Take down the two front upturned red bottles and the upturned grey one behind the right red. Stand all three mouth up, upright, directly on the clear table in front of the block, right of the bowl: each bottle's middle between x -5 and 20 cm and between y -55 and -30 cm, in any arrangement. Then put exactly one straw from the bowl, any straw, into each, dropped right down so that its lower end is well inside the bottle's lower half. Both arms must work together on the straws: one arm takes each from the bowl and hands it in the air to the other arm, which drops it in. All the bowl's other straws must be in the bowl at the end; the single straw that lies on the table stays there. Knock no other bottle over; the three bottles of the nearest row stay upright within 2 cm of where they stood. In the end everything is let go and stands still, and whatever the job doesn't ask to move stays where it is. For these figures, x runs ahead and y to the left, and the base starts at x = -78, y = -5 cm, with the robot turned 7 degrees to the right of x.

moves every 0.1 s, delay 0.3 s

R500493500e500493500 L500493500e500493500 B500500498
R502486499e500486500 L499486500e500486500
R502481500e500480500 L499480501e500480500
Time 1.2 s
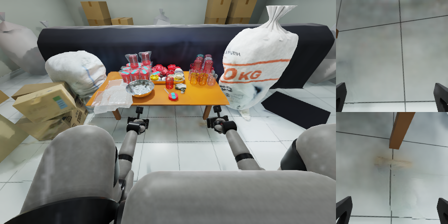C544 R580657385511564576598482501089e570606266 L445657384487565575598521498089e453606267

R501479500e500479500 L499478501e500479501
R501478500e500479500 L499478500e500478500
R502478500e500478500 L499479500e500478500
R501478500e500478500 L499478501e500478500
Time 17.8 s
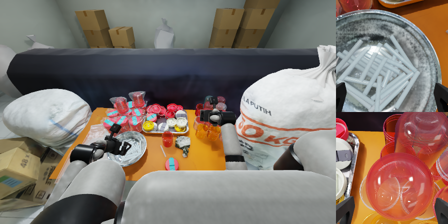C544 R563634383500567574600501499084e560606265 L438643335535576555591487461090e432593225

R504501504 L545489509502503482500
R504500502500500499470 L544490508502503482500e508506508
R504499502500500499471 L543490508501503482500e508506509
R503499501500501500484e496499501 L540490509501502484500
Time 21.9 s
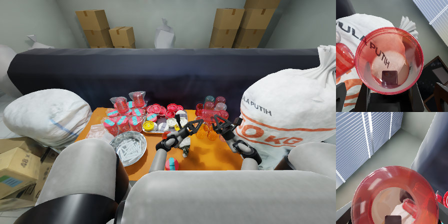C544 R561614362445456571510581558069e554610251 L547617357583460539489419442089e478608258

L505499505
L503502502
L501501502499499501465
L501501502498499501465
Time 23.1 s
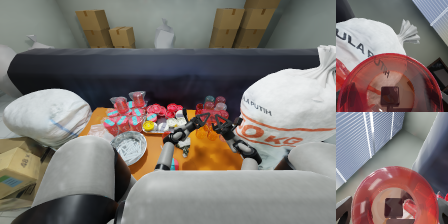C544 R561613362445455570510580559088e554610251 L555612363583460540489420442070e483606264

R531490491493504483500 L491520487508504523490
R529486501489505476500 L500527480511505530490
R528482508488506471500 L507529473512506533490
R529481512487506469500 L506530473513506534490
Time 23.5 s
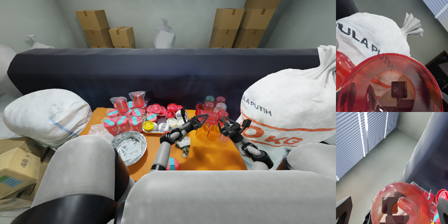C544 R571613357444463574518582555089e557610249 L552615361588469537497421439070e479607263

R525487512487507468500 L504531474513506535490
R521494512487507468500 L504530475513506535490
R510509512486507469500 L505530475512507535490
R501520512486507468500 L505529477512507534490
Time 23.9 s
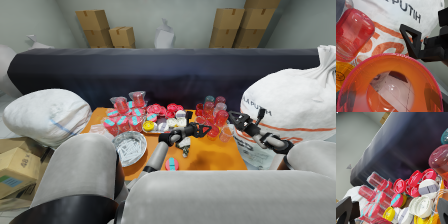C544 R583608360445501583555575536089e564609249 L555627350596507527525438426070e468606261

R494525512486506469495 L516528485513506533490
R497526511486507469495 L527528491513505532490
R497525511486506470500 L541525499511505527490
R497522511487506472500 L548522506509504522490
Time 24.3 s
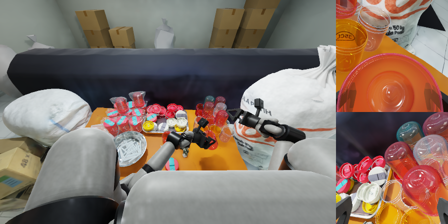C544 R588614366465539585587547514088e570608251 L560641339585548523541469414070e464604264

R499515508491504479500 L536517510506502513490
R499512504493502487500e508495507 L525513507504501505490
R502506500496501493500 L509511506
R498502500 L501509502
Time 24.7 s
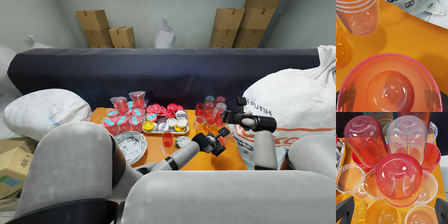C544 R587623370494563577599511499084e572607255 L575654337564573526541496409070e477600274

R496501500 L499502503
R496501500 L499499503
R496501499 L498499504
R496501499 L498499504
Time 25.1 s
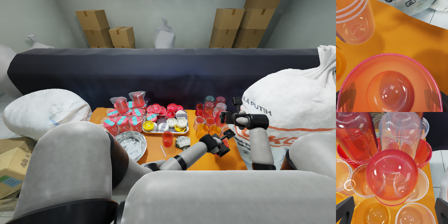C544 R588626371502566575600501496084e574606256 L580658338562574527540500408070e484598277

R496501499 L498499504
R498500499 L498499503
L498500502
L498500502
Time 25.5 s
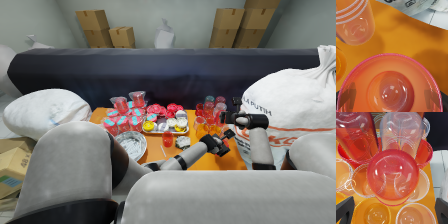C544 R588626371502567575600501497084e574606256 L580658338562574527540500408070e484598277

hold
hold
hold
hold
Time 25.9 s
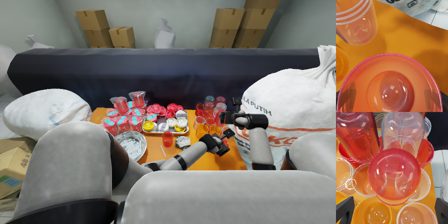C544 R588626371501567574600501497084e574606257 L580657339561574528540501408070e484598277

R500507509 L500499500500500500522
R501515518 L500499499500500500522
R500521525 L500499499500500500516
R501520529
R500514523 L496498498
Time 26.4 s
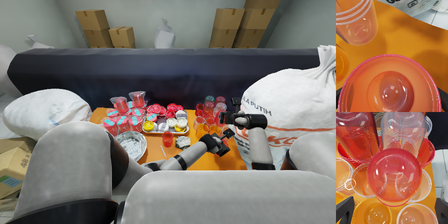C544 R588629372501567574600501498084e574605258 L580657339561574528540501408081e484598277

R499507515 L493497497
R500501509 L486495493
R498500505 L480495489
R498499503501500500470 L473491486498500498500
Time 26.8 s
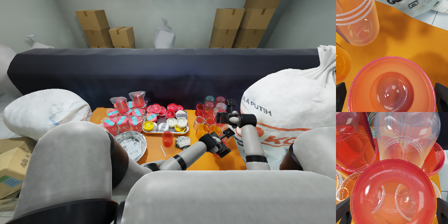C544 R588637381501568573600501497084e574603264 L579657339562573528541501409089e483598276

R498500502501500500470 L467488484496499495500
R499500502501500499483 L463485486494499491500
R499500501500500499485 L461484489493499489500
R499495500500500500486 L465482494493498485500
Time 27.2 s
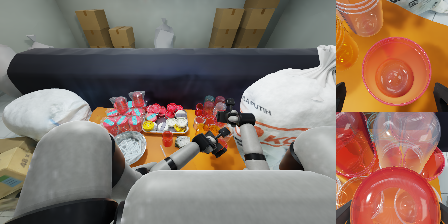C544 R588637382501567574600501497070e574603265 L571652337564571529541500409089e474600273

R499491500500501500486 L473480495492498481500
R497482497502500503490 L481483499490497479500
R496474496504499506490 L487485503490497478500
R492475492508496516490 L493484506491497476500
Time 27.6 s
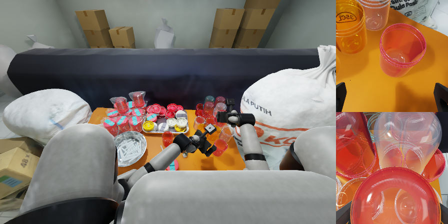C544 R588637382501567574600501497069e574603265 L557643335575560527543485411089e459602265

R487482488511494524490 L495484508491498476500
R483490483512493528490 L495486509490497476500
R479490483513493531490 L496484510490497475500
R480487484514493532490 L497482511491497474500
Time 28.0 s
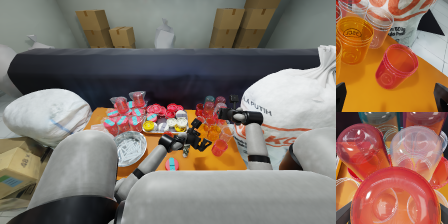C544 R585628381488560579599516503069e573604262 L550636339590537525539461417089e456604258

R481486484515493531490 L496482512491497475500
R481487484514493531490 L496482512491496475500
R482490483513492532490 L495481513491496474500
R484488483514493532490 L495481513491496474500
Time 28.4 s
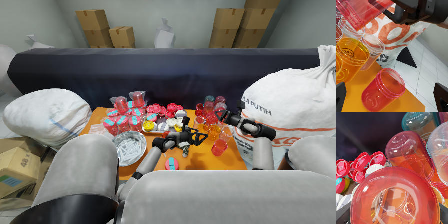C544 R576623375457532585581555521069e568608254 L547631345596509527527439425089e460606255

R485487483514493532490 L494481514491496475500
R485488484513493531490 L495482512493497478500
R487489485512494529490 L496484510494498481500
R490490490510496521490 L498489506495499486500
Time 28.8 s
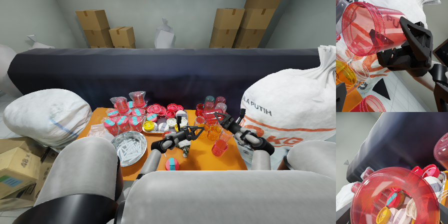C544 R567618368441491580546578542069e562609250 L544625351592480534508424435089e467608255

R491492493507497514490 L499492503497499490500
R497494497504499507490 L500495500499500494500
R500496499 L500497499499501497500
R500497500 L500496499
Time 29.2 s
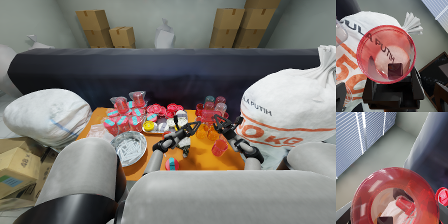C544 R562614362443460572514581556069e558610249 L542620355584464540493419441089e472608256

R500497500 L500496499
R500497500 L500497499
R500497500 L500497499
L500497499
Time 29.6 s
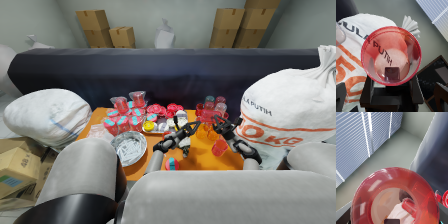C544 R561614362444456571510581558069e558610249 L542620355584462540491419442089e473608256

L500497499
L500498500
L500498500
hold
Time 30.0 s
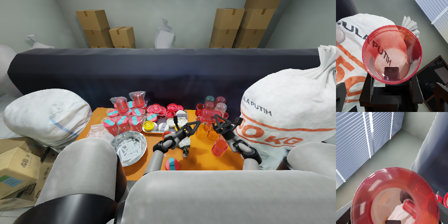C544 R561613362445456570510580559069e557610250 L542620355583462540490419442089e473608257

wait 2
L509493506
L518488511
L528484516500499500500
L534482518
L526486514
L516491510
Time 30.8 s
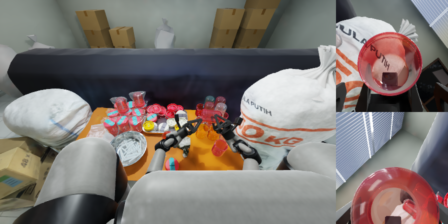C544 R561613362445455570510580559069e557610250 L545617358582460540489419443090e476608258

L508499505
L506502502
L504501501500500502465
L504500501500500502465
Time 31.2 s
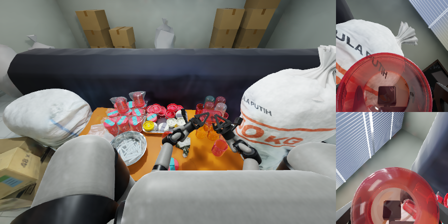C544 R561613362445455570510580559069e557610250 L553612362582459540488419442090e481607263

L504501501500500502479
L504500500501500501485
R501501500499500499522 L504500500500500501485
R501502499499500499522 L504501500500500502485
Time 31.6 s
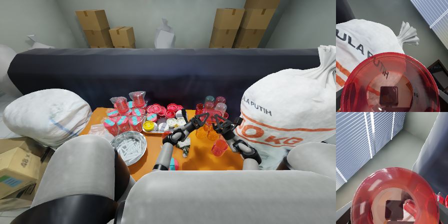C544 R561613362445455570509580559069e557610250 L554612363582460541489419442070e481606264

R506502495499500499517 L499500501
R511501491 L491499503
R521501486498502496500 L483505500502501506490
R529499483497503492500 L476510496504502511490
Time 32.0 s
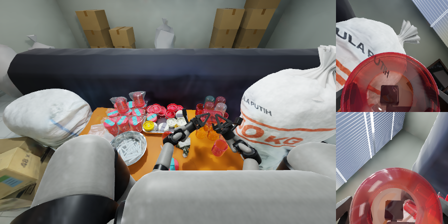C544 R561613362445455570509580559088e558610249 L555612362583460540489419443070e481606264

R529497494492504483500 L476520489508504522490
R527496506488506476500 L481527483511505530490
R525493514487507470500 L484531479512506534490
R525492517487508468500 L486531476512507534490
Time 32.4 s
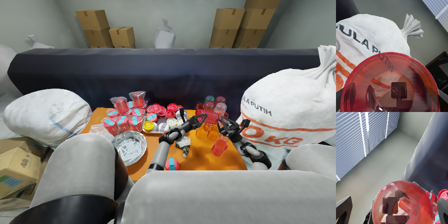C544 R569614357444462574518582555089e560610246 L549615361587468537497421439070e475606263

R523495520486508468500 L484532477512507535490
R522500523486508468500 L484532478512506535490
R518507527486508467500 L485530479512506535490
R512511531486508468500 L485530479512507535490
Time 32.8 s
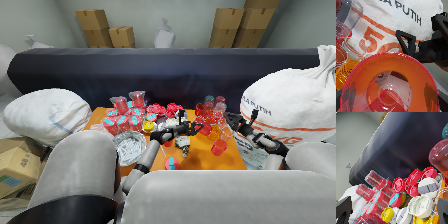C544 R579613363445501583555576536089e566609247 L544627353596506527525438425070e461605262

R511514532486508469495 L500529485512506534490
R514515533487508468495 L515528491512506533490
R514517532487508469500 L535524498511505526490
R515515530487508471500 L544523506510504521490
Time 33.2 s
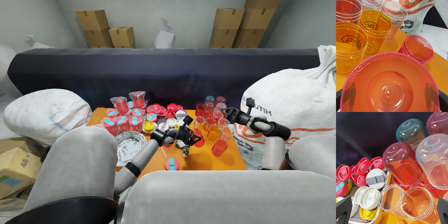C544 R584617373461536585584553516089e572607254 L540639345587543523540465415070e450601262

R513508522490506479500 L536520507506502512490
R510502515494504486500 L526515506503501505490
R508500506497502492500 L508512507501499502490
R503502501498500497500 L501508503
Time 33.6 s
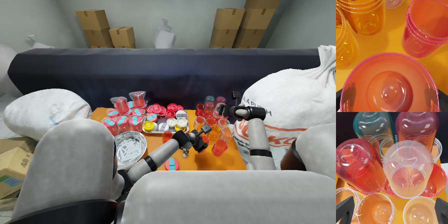C544 R588625387494563577599511498084e576601268 L553653342564572526540497408070e460599273

R503501499
R503502498
R503502498
R503502498
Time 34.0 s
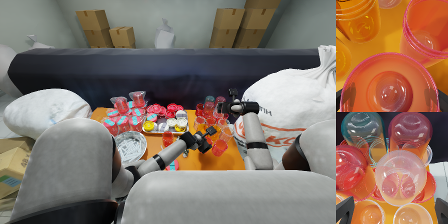C544 R590625390501566575600502496084e576599273 L558658343562574526540499408070e466599275

R502501499 L499499501
hold
L499499501
L499499501
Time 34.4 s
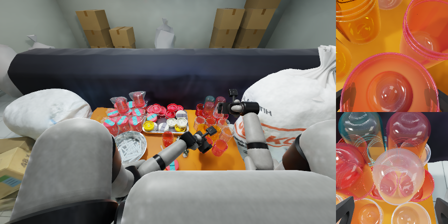C544 R590626389502566575600501496084e576599273 L558658343562574526540499408070e467599275

hold
hold
hold
R502507509 L500499500500500501521
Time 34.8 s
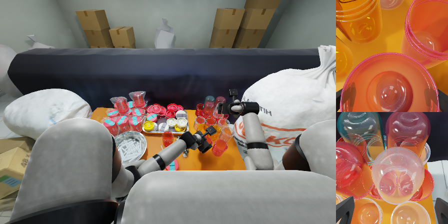C544 R591626389502567574600501496084e576598273 L558658343562574527540500408070e467599275

R504514518 L499499500500500501521
R504518526 L500499499500500500516
R502516531
R498510524 L497498498
R497503516 L495497497
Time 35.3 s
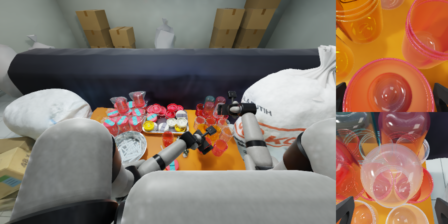C544 R593632393504568573600500495084e577597276 L558658344562574527540500408088e466599275

R496498511 L487496493
R496497507 L480498490
R496497504502500501470 L473494488498500499500
R497497503502500501470 L469492486497499497500
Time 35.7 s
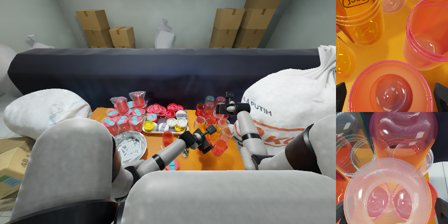C544 R594638400504568573600500495084e576593283 L557656344562573528540501408089e465599274

R498498502501500501483 L464488489496498494500
R499497502501500501486 L463486488495499492500
R499493502501500501486 L468483490493499487500
R499490501501500501486 L473482493492498484500
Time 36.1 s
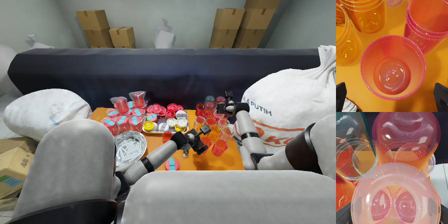C544 R593637401504567574600500495069e575592284 L547651341565571528542498409089e455598270

R498481495502499502490 L483484497492498482500
R499473490502499504490 L492485498492498480500
R500472475505498510490 L501485502491497479500
R501475462507497514490 L505486505491497478500
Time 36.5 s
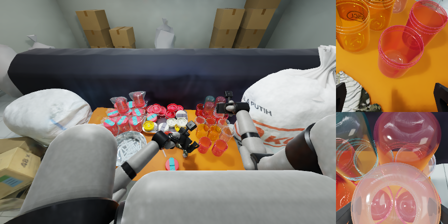C544 R592635401503567574600501496069e575593283 L535643340576559526543483412089e444598262

R493486457508495520490 L509486507491497477500
R485492460509493524490 L510486507491497477500
R479493468511492527490 L509485508491497477500
R476492475512492529490 L508484509492497476500
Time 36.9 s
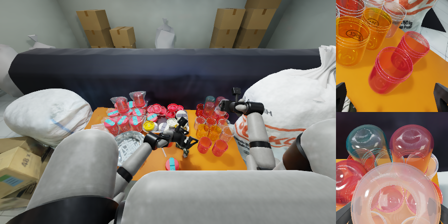C544 R591623391489559580599517501069e577599273 L534637342589537525539461417089e445600258

R473491479514492530490 L508484510492496476500
R474490480514493530490 L508485509491496477500
R475491480513493530490 L508484509492496477500
R476491480514493531490 L507483511493496476500
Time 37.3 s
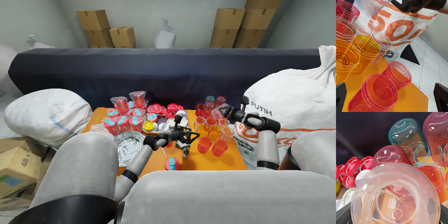C544 R582621379461536584584551517069e573605259 L537631346596511527528441424089e453604256

R478492479514493531490 L507483511492496476500
R479493478513493530490 L506483510492496477500
R481492480512493528490 L505485509494497480500
R480491482512494527490 L504488507495498483500
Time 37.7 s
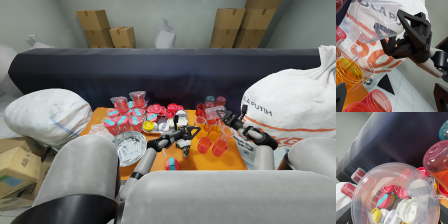C544 R571617371443498582553576538069e566609252 L540626351593484532510426434089e462607256

R483492488509495520490 L502491505496498488500
R489494492506497514490 L501493503497499491500
R498495496504499507490 L500496501499499495500
R499494499502500503490
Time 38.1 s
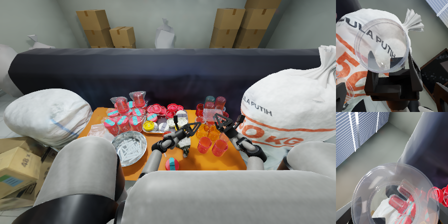C544 R563615364443464574518582554069e560610249 L542621354586465538494420440089e469608257

R500496500
R500496500 L499498500
R500495500 L499498500
R500495500
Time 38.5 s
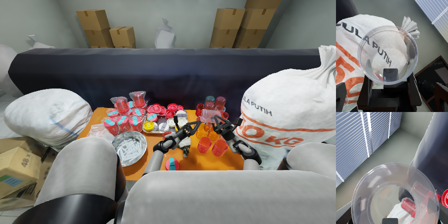C544 R561615362445457571511581557069e558610249 L542620355583462540491419442089e471608257

R500496500
R500497500
R500498500
hold
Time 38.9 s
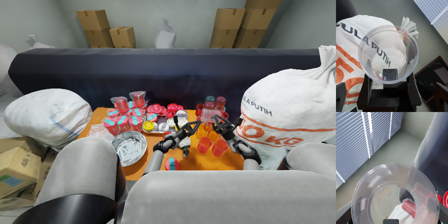C544 R561614362445456571510581558069e558610249 L542619355583461540490419442089e471608257

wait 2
L509494506
L518488513
L528483518
L535478520
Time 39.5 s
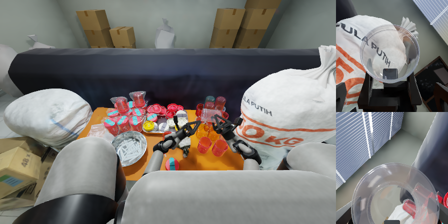C544 R561614362445456571510581558069e558610249 L542619355583461540490419442089e472608258

L528482515
L517489509
L508497504
L506501501
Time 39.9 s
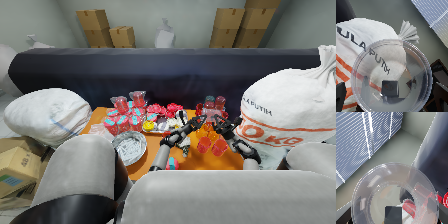C544 R561614362445456571510581558069e558610249 L552614361582460540489419442089e477607263

L505500500500501502465
L505499501500501502465
L504498500500501502479
L504499500500500501485
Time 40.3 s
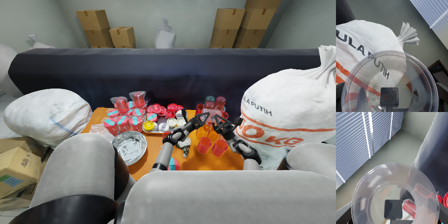C544 R561614362445456571510581558069e558610249 L554612363582460541489419442082e479606265

R500499500500500500522 L504499500500500501485
R501500499501499500522 L504499500500500501485
R505500495501500500517 L499499501
R508501492 L491498502
